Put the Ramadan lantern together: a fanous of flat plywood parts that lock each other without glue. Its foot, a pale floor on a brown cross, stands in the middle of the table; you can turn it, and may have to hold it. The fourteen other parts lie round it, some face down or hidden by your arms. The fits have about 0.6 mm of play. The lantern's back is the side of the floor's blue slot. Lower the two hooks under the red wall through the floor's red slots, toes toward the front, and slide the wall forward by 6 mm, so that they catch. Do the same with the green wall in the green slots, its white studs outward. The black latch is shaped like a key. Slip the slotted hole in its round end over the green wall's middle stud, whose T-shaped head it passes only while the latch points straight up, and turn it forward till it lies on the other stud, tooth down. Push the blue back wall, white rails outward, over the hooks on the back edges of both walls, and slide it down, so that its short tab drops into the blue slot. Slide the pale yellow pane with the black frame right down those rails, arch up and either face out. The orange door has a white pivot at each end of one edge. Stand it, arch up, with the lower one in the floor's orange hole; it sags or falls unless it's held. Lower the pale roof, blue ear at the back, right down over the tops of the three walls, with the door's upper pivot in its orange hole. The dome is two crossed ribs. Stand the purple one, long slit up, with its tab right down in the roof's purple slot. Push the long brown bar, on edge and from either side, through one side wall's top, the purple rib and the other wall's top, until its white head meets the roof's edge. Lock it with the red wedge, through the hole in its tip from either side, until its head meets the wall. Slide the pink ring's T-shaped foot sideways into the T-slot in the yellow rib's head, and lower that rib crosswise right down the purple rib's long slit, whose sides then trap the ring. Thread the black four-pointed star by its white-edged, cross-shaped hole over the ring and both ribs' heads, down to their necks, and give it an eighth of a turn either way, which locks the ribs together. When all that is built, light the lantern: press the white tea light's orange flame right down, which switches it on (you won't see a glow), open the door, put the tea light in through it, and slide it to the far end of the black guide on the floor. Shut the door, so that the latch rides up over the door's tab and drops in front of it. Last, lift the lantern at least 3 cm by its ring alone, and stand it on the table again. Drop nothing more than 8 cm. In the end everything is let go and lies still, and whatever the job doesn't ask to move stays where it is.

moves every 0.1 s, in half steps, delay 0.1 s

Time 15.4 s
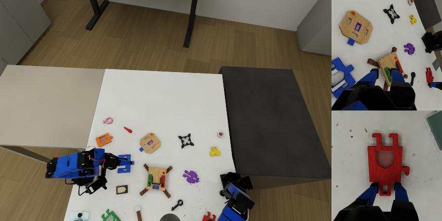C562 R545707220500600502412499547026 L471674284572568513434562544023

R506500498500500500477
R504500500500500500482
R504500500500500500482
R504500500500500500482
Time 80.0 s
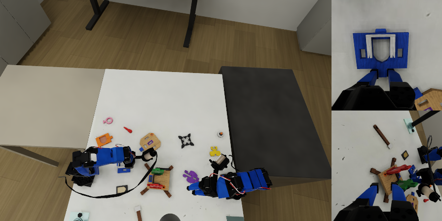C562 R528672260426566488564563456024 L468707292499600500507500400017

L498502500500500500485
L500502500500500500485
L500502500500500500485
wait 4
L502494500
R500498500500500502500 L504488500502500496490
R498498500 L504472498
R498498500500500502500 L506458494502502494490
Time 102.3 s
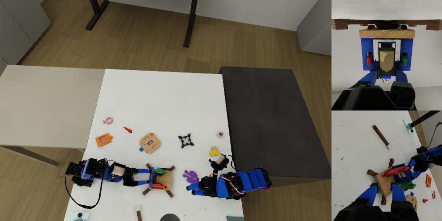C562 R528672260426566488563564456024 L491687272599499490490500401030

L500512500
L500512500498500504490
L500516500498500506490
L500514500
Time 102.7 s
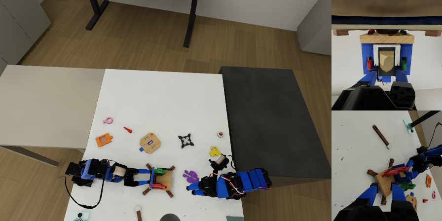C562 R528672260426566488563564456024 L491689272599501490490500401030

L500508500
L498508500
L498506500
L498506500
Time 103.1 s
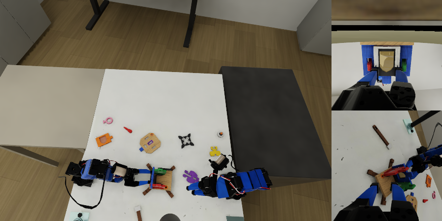C562 R528672260426566488563564456024 L492690272599501490490500401030

L498506500
L498506500
L498504500
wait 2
L500500496500502500514
L500500492500504500509
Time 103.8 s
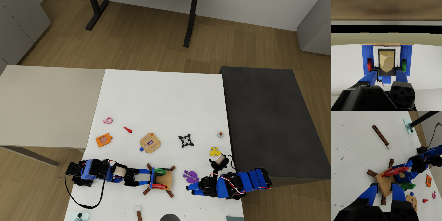C562 R528672260426566488563564456024 L492690272599501490490500401030

R502498500 L499500490500504500506
L499496490
L496492494
R500496500 L494488494
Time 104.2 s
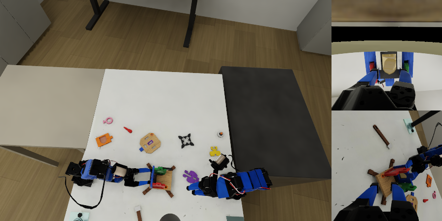C562 R528672260426566488564563456024 L491691272599502490490500401037

L482486505498500506489
L473484513499496512489
L477494525497490528493
L486502537496482542500
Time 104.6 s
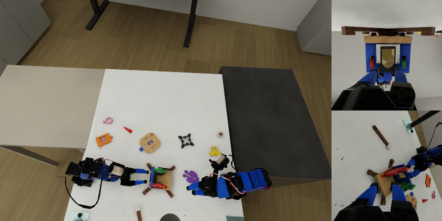C562 R528671260426566488563564456024 L487690273599513491491499400028

L494496544494478544500
L501494548492474544500
L501494550490472545500
L499496550488472547500
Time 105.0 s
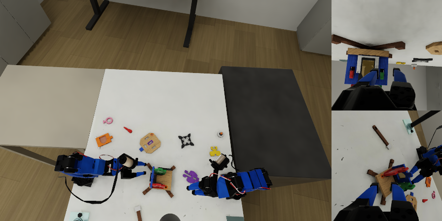C562 R528671260426566488563564456024 L485694283585553505509495401027

L495502550487472549500
L493508550485470551500
L487512549483470555500
L486506547483470551500
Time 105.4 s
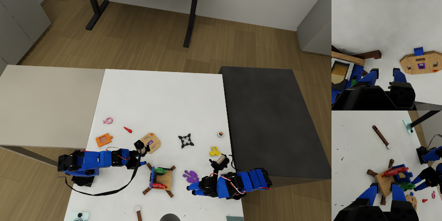C562 R528671260426566488563564456024 L483696293554583513533493406027

L486504547481470549500
L482506547479470549500
L484504541480472543500
L486502535482474535500
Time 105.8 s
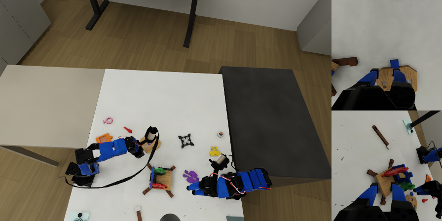C562 R528671260426566488563564456024 L478699303514599506554498416027

L493500522491484520500
L499498512496492506500
L502494504
L502494502
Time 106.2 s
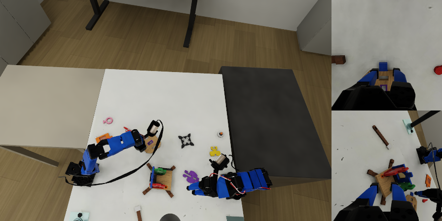C562 R528671260426566488563564456024 L476700306499600500562501421027

L502494502
L502494500
L502494500
L500496500
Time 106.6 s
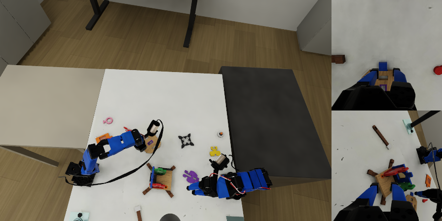C562 R528671260426566488563564456024 L476700306499600500562501422027

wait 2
L502506498
L502510496500502500500
L502520492
L506530492500506500500
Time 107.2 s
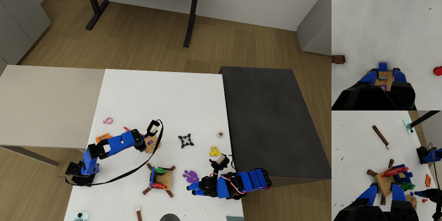C562 R528671260426566488563564456024 L476701306499600500563501422027

L504524492
L502518492
L502516494
L502518494
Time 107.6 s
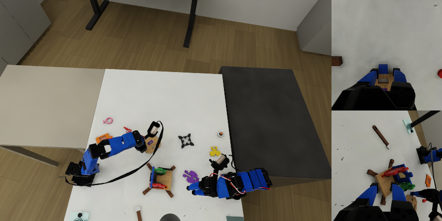C562 R528671260426566488563564456024 L477704306499600500563500422027

L500520494
L500522494
L498512502500502500490
L495500510502504498490
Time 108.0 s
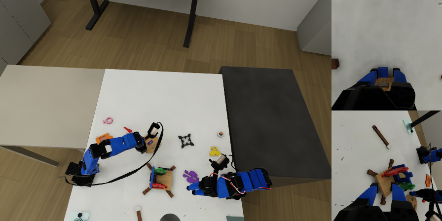C562 R528671260426566488563564456024 L477707306499600500563500422024

L496500508502504498476
L498502502500502500481
L500502500500502500485
L500502500500502500485
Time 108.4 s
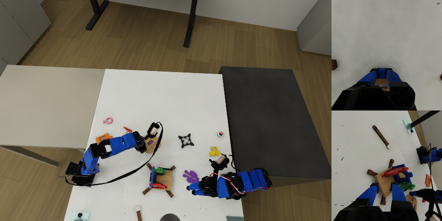C562 R528671260426566488563564456024 L476707307499600500562500422015

L500502500500502498485
hold
hold
hold
hold
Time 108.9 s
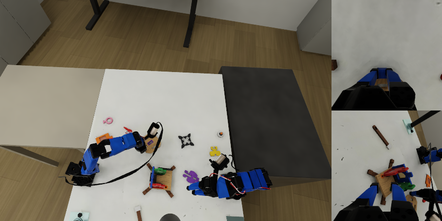C562 R528671260426566488563564456024 L476707307500600500562500422015

hold
R494496504502500504500 L500494502
R490494507504500506500 L502488502
R471484518519496509500 L506472496500504498490
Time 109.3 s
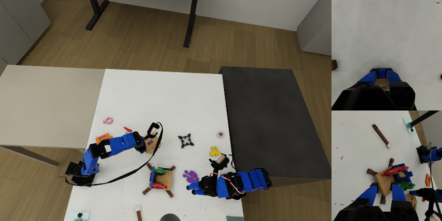C562 R528672260426566489563564456024 L476707307500600500562500421015

R453474528531492514500 L509456489502508496490
R442466543543492518500 L521432479507520486490
R435462556551492517500 L528418468511532479490
R445466555547494514500 L533414448515546471490
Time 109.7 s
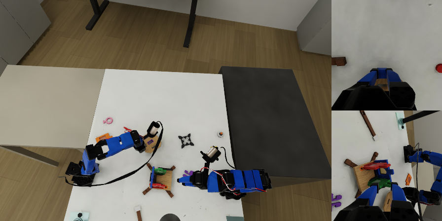C562 R515665269419559504558580484024 L479696304506600503552499415015

R457470550541496510500 L535416438516554467490
R476480531524498507500 L534430426518560461490
R489488515510500505500 L534444420518564455490
R494494506 L528460424516558457490
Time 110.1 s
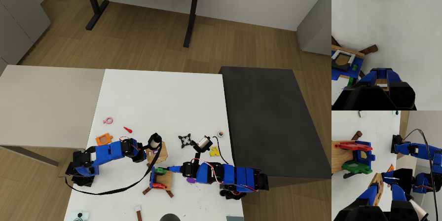C562 R510662276417554512555584501024 L485683292531595507519501402015

R498496502 L518472431512550463490
L510486453507530478490
L505490476503514488490
L501494490502508494490
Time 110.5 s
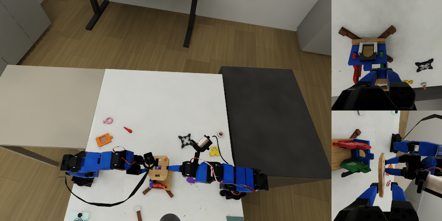C562 R509661276417554513554584502024 L488678282552586502491508401015

L501494490
L502494492
L502494492
L502494492
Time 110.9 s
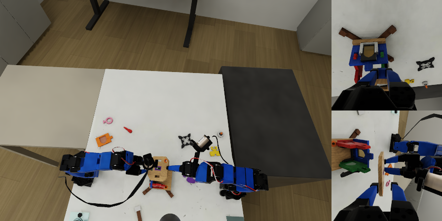C562 R509661276416553513554584502024 L488679281552585502490509401015

L502494494
L502494496
L500496498
hold
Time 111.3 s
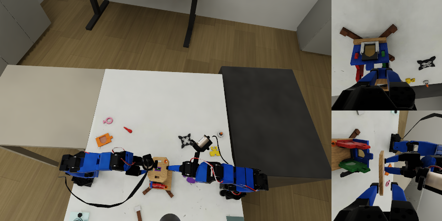C562 R509661276416553513554584502024 L488678281553585502489509401015

hold
hold
hold
R500506498500500498500
R500510496498498496500
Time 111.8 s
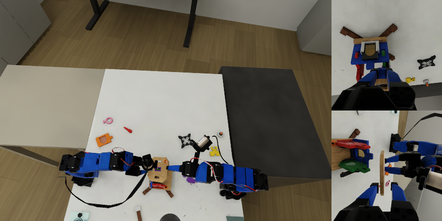C562 R509661276416553513553584502024 L489678281553585501489509401015

R496512492
R493518488496496498500
R487524491
R484524493
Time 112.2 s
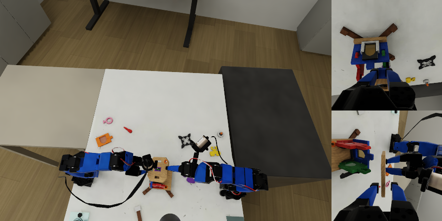C562 R508663276416552513553585502024 L489678281553585501489509401015

R484514497
R482504497498498500500
R488500497498498504486
R494500494498498502486
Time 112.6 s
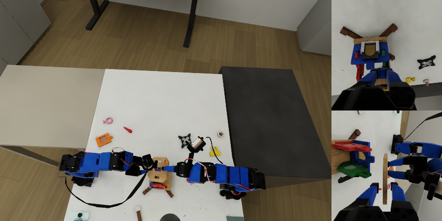C562 R505665277416553512554584502022 L489678281553585501489509401015

R498502494498498498491
R498502492498498494500
R496500492
R496498492
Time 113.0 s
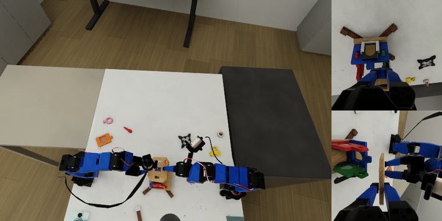C562 R504664277416553512553585502011 L489678281553585501489509401015

R498498494498498498489
R500502494498498498489
R500504494498498498494
R500504494498498498494
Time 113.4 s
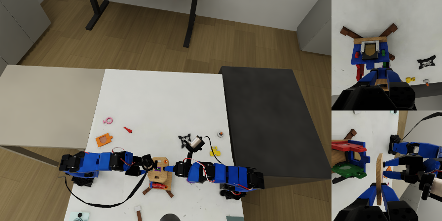C562 R504664277416552512553585502007 L489678281553585501489509401015

R500504494498498498494
R500504494
R500504494
R500502494
R500502496
R500502496
hold
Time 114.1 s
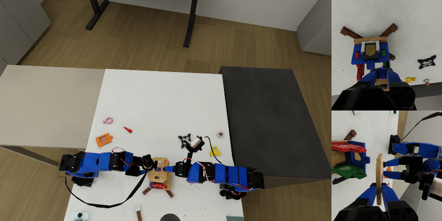C562 R504664276416553512553585502007 L489678281553585501488509401015

L500500498498500500514
L500500496498500500509
L500502496498498502506
L498502498
L498498498
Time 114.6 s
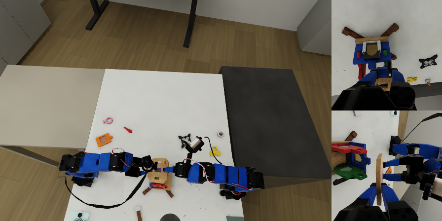C562 R504664276416553511554584502007 L489678280553585501487509401024

L498492500
L492482500
L486476501
L484474499
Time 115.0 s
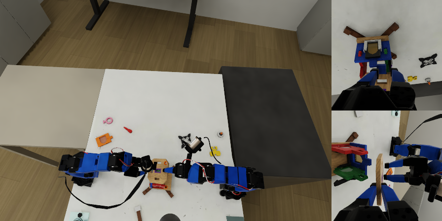C562 R503664275416554511554584502007 L488675279554584500487509401024

R500498502 L482476499
L488484499
L496492500
hold
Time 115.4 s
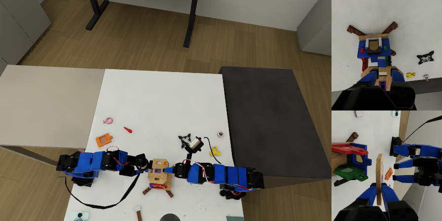C562 R503664275416554511554584502007 L485671279554584500487509401024

hold
hold
hold
hold
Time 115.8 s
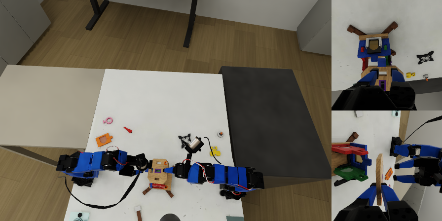C562 R503664275416554511554584502007 L485671279554584500487509401024

hold
hold
R502498506496506504494 L500502506502502496506
R505496510492510506494 L501504512506504494507
R513498515475522515494 L499508520517514479505
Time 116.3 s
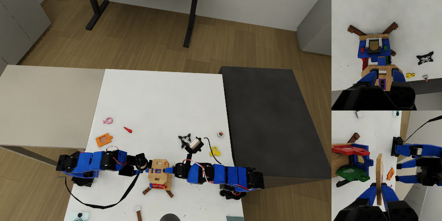C562 R504666276417555511555583499007 L485671279555584500487509401027

R521500519455534522494 L500508530528520464500
R527510521441540525494 L494510536542522456500
R529512520433544530494 L490512541554524451500
R531514518430542532494 L486514541562518453500
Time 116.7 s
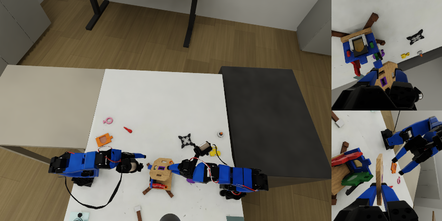C562 R508667279412546516535582455007 L485672285577563508478538410030

R531514518430540534494 L484514541568512456500
R521514521430538536494 L484514535562504465500
R509514522428536536494 L485514529555500471500
R495518524428534536494 L489514519533498486500
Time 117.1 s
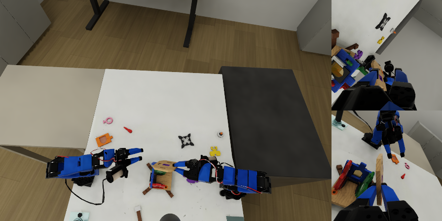C562 R514671283409534522496547412007 L483673292594528522491579440030

R485522527428532534494 L493516510514498499500
R480518529428528536494 L496508506508498500500
R478508529430526544494 L496510504
R479506525440522539494 L496506504
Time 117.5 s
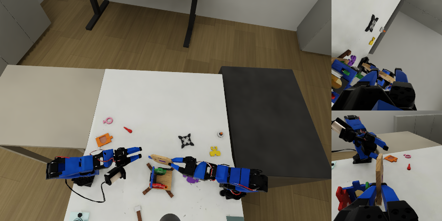C562 R510675288407523529468488406007 L482674293595520525496586449030

R483504523448516535494 L498504504
R489500517469510524494 L498504504
R495496510489506511494 L498504504
R498494506494502506494 L498504502
